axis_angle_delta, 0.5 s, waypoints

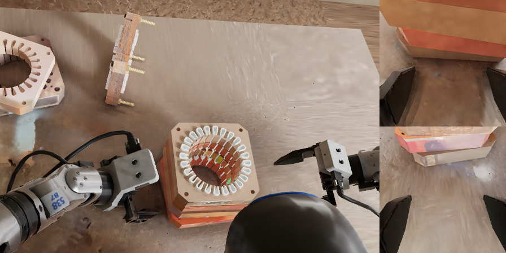R 232 -192 39, 3 84 -55, 100 -5 -2, 72. L 239 43 12, 14 -81 -57, -98 -18 1, 73. Camera 2 199 706, 44 -30 -85, -13 -96 26

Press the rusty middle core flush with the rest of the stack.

right position: 0.0 0.0 0.0; rotation: 0.55 0.81 -0.19 0.1; gripper: 7.3
left position: -0.7 -1.1 -0.1; rotation: -0.16 0.17 -0.97 3.5; gripper: 7.3
